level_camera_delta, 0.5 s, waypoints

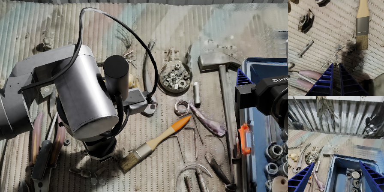R 220 639 301, -15 57 81, 98 1 17, 103. L -99 794 206, 0 100 0, 48 0 -88, 15. Camera 831, 0 93 36, 100 0 0

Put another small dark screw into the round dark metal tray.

L500524500500501500501
